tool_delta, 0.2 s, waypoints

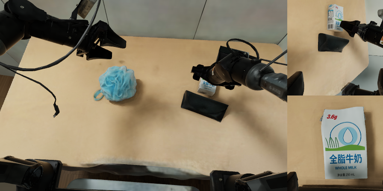R 250 596 337, 12 92 36, 94 1 -33, 88. L -82 415 331, 81 58 10, 59 -79 -14, 73. Camera 699, 0 91 41, 100 0 0

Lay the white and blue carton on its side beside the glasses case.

R494507487497497500500 L500500500500500500501
